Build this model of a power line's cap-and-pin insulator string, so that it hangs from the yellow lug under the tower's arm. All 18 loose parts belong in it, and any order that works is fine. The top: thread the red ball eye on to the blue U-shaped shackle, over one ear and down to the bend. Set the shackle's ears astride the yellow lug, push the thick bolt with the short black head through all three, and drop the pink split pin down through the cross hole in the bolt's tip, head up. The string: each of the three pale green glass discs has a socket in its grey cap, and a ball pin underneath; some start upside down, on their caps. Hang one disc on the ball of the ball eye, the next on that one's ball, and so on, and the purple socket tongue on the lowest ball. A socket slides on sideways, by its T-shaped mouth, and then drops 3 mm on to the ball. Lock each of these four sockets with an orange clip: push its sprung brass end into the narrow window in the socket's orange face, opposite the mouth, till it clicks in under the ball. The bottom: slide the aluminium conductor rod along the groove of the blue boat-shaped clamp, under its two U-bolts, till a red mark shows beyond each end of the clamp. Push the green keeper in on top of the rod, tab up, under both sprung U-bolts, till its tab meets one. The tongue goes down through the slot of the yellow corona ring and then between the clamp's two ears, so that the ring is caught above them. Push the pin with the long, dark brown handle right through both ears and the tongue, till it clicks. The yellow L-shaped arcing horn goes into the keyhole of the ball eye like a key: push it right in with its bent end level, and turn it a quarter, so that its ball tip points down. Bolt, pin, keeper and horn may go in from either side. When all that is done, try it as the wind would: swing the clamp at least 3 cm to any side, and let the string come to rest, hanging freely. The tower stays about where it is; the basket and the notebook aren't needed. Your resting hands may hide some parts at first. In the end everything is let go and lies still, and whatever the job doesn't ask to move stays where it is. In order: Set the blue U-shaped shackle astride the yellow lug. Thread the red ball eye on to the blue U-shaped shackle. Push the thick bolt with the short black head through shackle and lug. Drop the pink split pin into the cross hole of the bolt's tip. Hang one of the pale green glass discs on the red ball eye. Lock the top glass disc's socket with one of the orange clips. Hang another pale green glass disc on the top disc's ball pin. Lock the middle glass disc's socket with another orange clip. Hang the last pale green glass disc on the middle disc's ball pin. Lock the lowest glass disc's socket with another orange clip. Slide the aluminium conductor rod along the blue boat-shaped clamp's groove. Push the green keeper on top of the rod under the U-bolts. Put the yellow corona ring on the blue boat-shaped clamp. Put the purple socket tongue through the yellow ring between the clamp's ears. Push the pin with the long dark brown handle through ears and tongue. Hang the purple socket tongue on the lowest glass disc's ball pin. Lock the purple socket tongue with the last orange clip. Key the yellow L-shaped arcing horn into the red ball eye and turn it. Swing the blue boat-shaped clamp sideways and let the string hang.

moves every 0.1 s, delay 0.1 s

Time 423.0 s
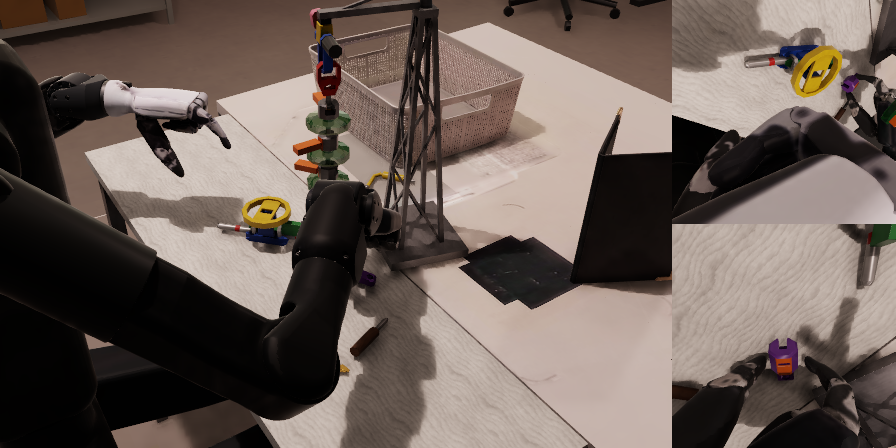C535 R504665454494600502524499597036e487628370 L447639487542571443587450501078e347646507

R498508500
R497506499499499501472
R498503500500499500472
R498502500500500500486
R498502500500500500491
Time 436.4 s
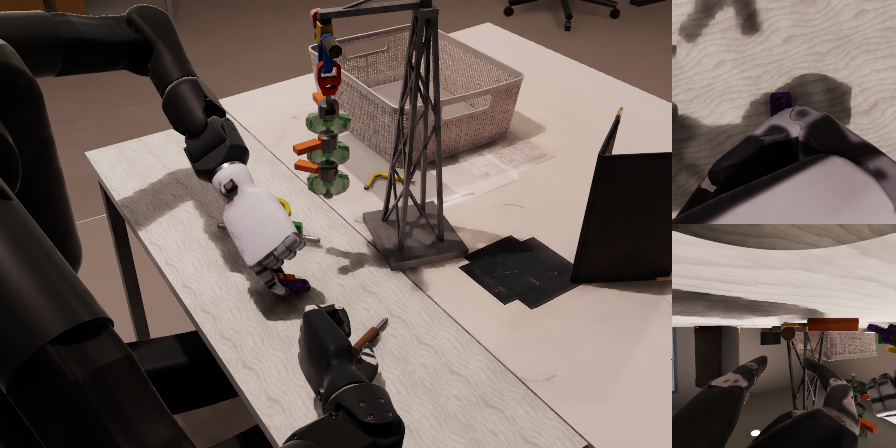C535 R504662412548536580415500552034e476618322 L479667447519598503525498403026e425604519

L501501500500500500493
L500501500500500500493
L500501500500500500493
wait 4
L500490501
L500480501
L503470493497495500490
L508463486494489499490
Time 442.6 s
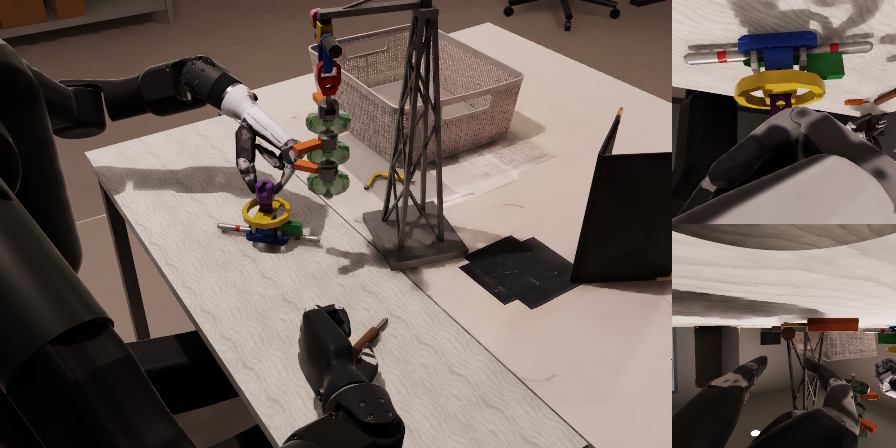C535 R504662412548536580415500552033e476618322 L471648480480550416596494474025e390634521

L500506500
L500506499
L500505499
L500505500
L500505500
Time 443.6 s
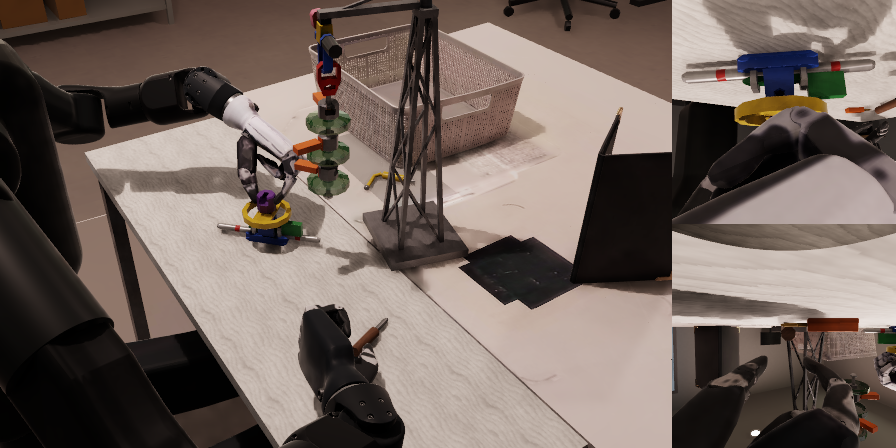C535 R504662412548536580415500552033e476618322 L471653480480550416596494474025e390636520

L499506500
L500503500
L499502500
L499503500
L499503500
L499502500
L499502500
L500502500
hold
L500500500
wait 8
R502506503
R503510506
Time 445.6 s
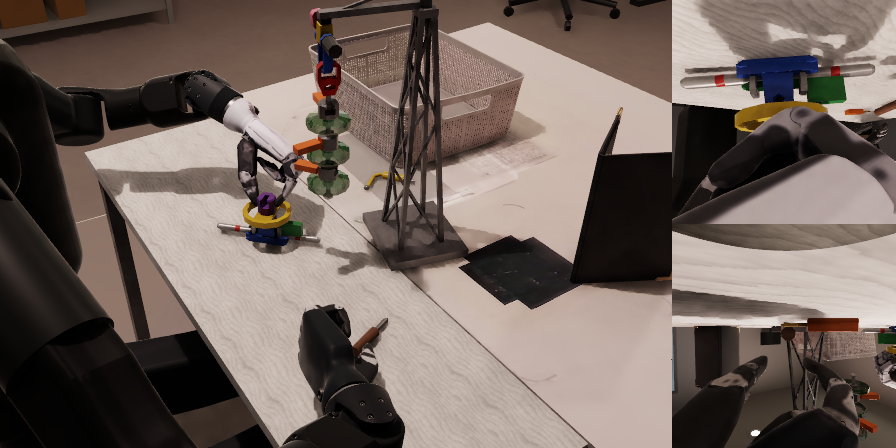C535 R504663413548536580415500552033e476619323 L472654480480550415596493474025e390637520

R503511508501500501500
R501505507
R501504506
R502504505
R502505505
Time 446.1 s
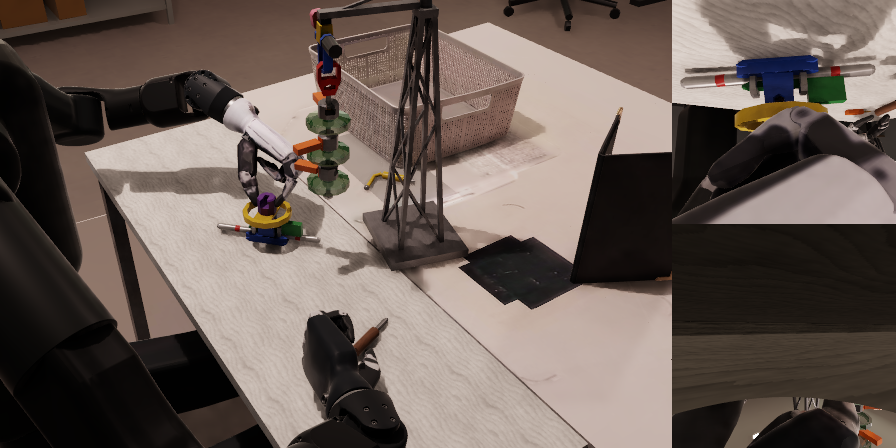C535 R505667415548537579415498552033e476622326 L472654480480550415596493474025e390637520

R501504504
R501504504
R502505504
R501503504e497508504
R500501503500500499474e497506502
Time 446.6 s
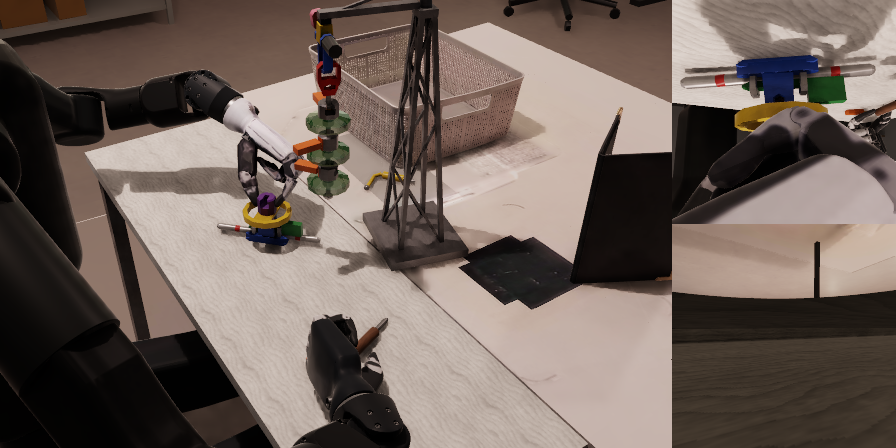C535 R506669416548536580414499552033e476624328 L472654480480550415596493474025e390637520

R500499502501500500474
R498502500500500501492
R498501500
hold
R499502499
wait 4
R499491500
R499482501
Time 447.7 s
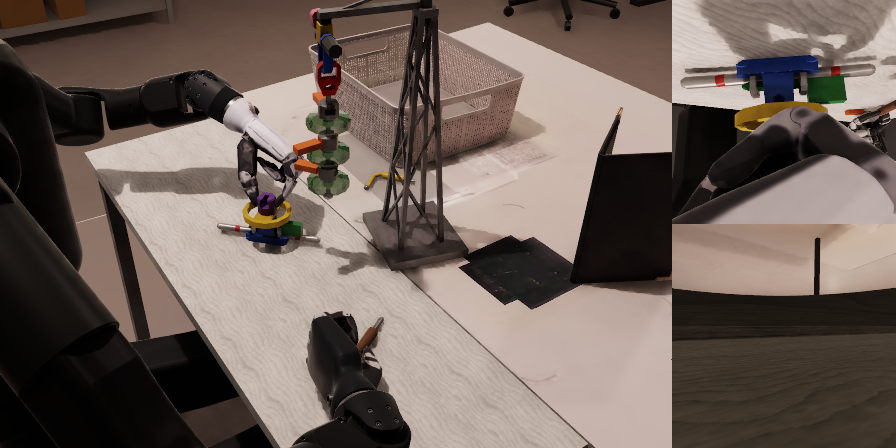C535 R506668417548536580415498552013e475625328 L472654480480550415596493474025e390637520

R488483510501497499500
R481488517501496498500
R483493516501496499500
R479495518502495499500
R476495522502495498500
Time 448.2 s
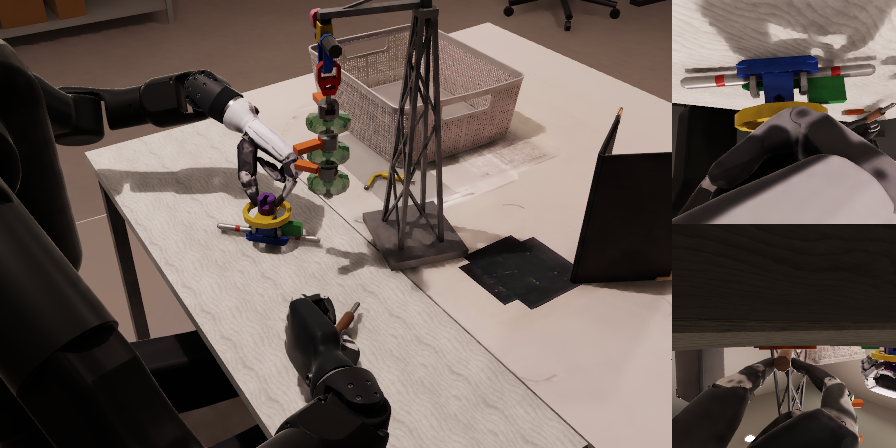C535 R498665421544537582412498548013e475624327 L472654480480550415596493474025e390637520

R473494524503495499500
R472494524503495499500
R472495525503494499500
R473495524503494499500
R473493524503495498500
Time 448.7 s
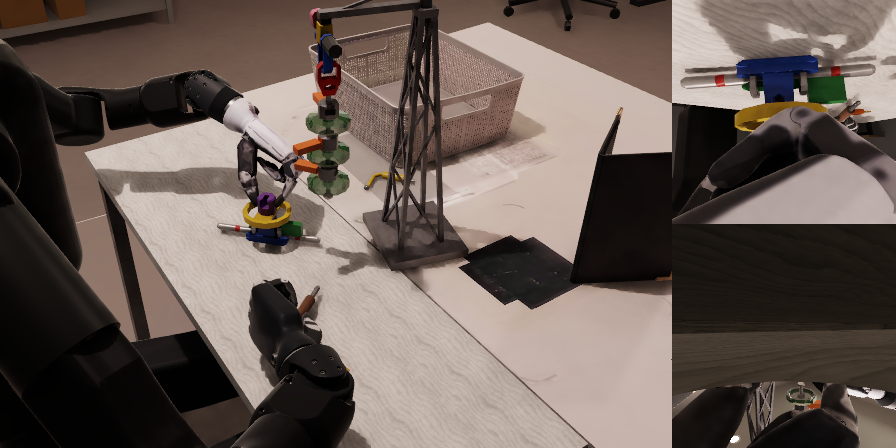C535 R483666431537536586408498540013e475628331 L472654480480550415596493474025e390637520

R471492525504495498500
R472491524504495499500
R473493523505494499500
R475493522505494498500
R478493520505495498500
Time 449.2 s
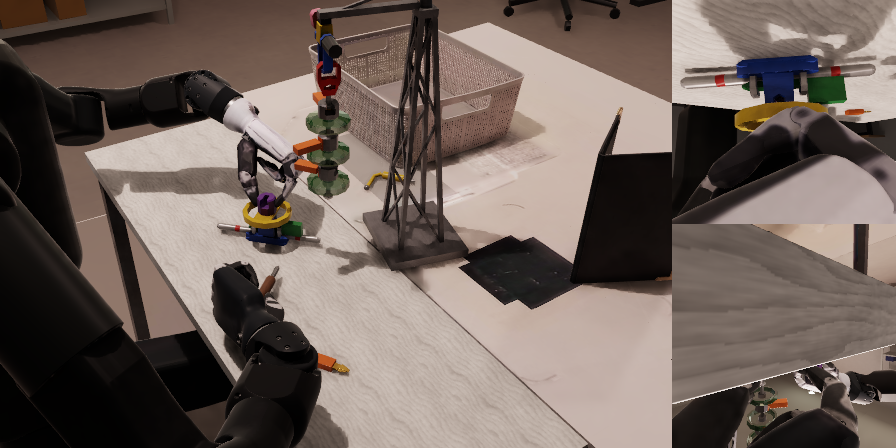C535 R470665441530532590405499532013e474633337 L472654480480550415596493474025e390637520

R487492514504497499500
R491494512503497499500
R493495512503497498500
R493495512503497498500
R494495511503498499500
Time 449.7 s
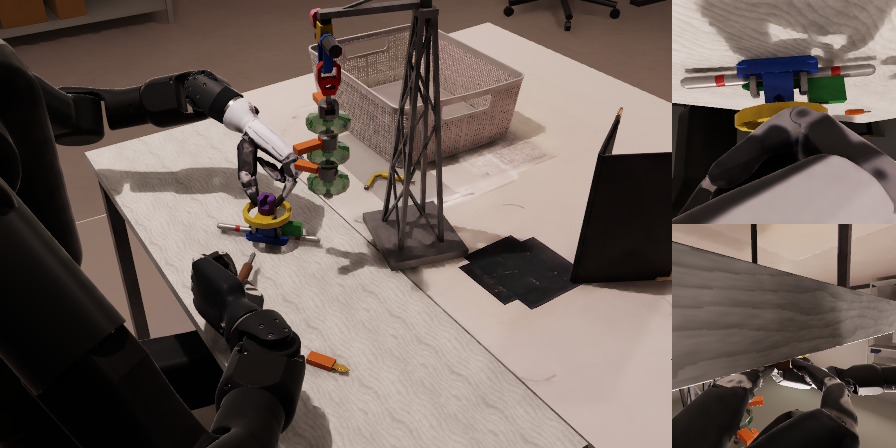C535 R463664446525528593404498527013e473636341 L472654480480550415596493474025e390637520

R497496508
R500496508
R503496509
R505496510
R505496510
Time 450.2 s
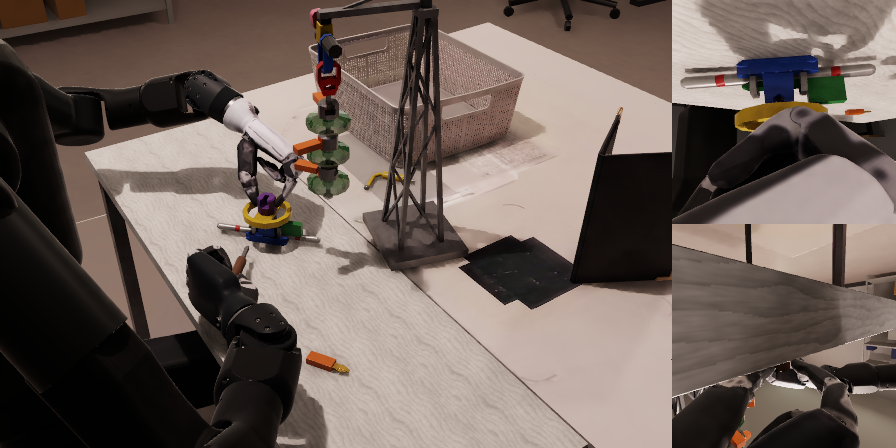C535 R462664449524527593403498526013e473637344 L472654480480550415596493474025e390636520

R504496508
R503495505
R503496503
R503496502
R503496502
R503496502
R502497502
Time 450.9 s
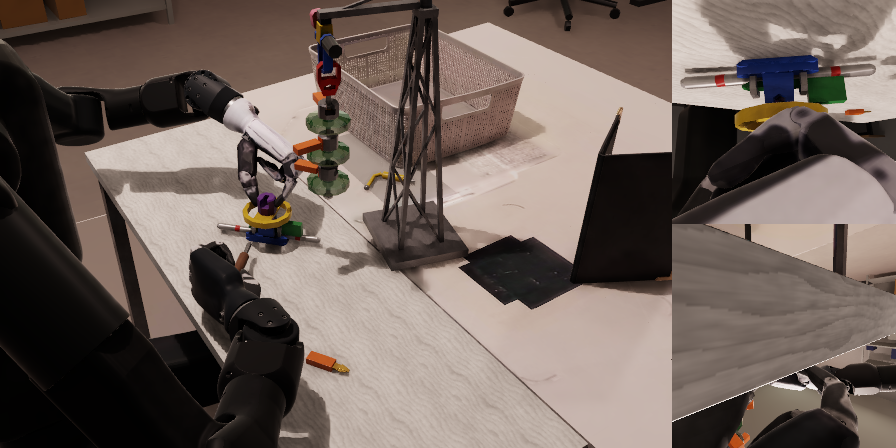C535 R463664450524527593403498525013e474637345 L472654480480550415596493474025e390636520

R501498501
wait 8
R502500505501502500500
R504500509502503500500
R502500508502503500500
R501499507
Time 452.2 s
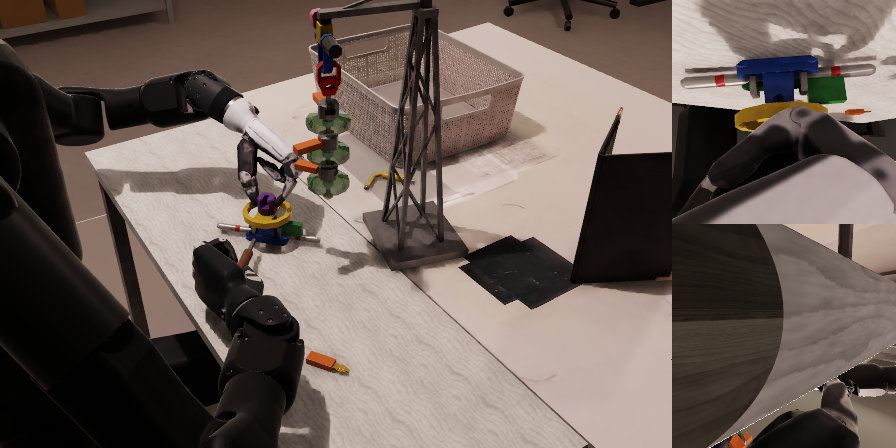C535 R464663453527526593404498528013e474638347 L472654480480550415596493474025e390636520

R501498507502502500500
R502498508502503500500
R501499506
R500499505502501500500
R501499506502502500500
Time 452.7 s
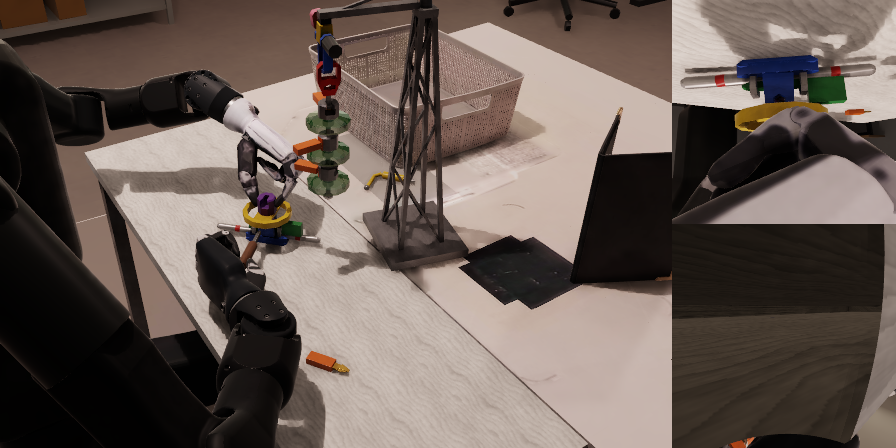C535 R465663456530523593405498531013e473640349 L472654480480550415596493474025e390636520

R501499505
R499500502
hold
hold
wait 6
R501499502
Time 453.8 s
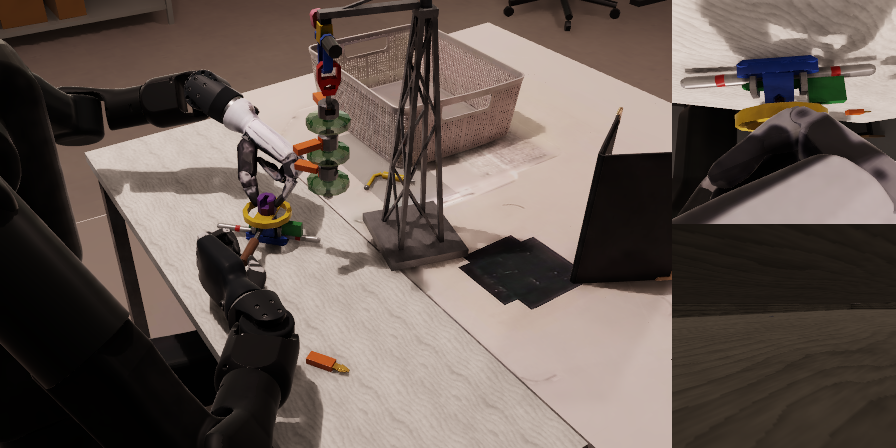C535 R465662457531522592406497533013e472641350 L472654480480550415596493474025e390636520

R502499504
R502499505
R501498506
R501498506
R502498506
R502499506
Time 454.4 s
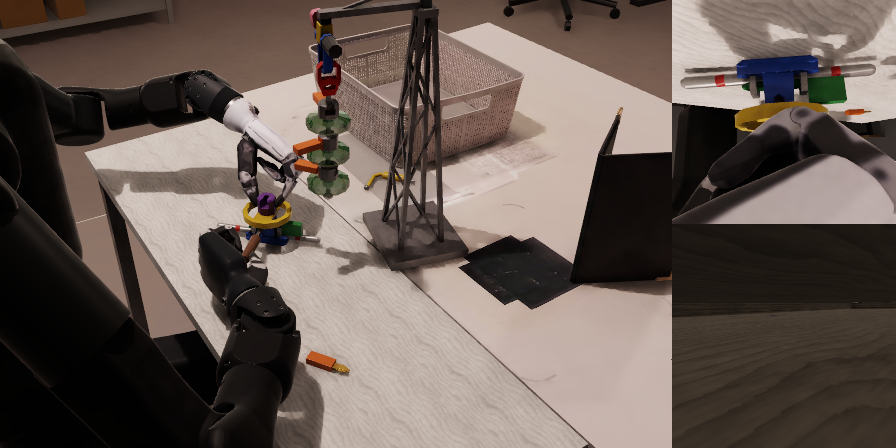C535 R466662459532522592406497533013e472641352 L472654480480550415596493474025e390636520

R501498506
R501498506
R501499506
R501499506
R501498506e507496506
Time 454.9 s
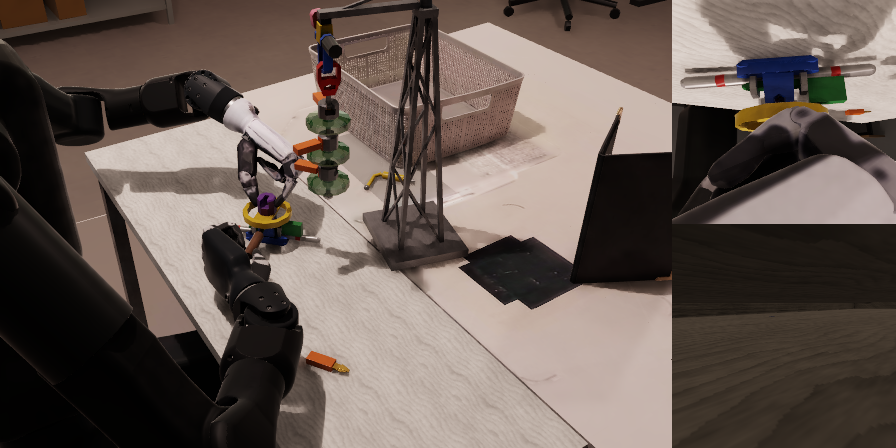C535 R466662461532522592406497533013e473641354 L472654480480550415596493474025e390636520

R501498506e507495506
R502498505
R502498505
R502499506
R501499504
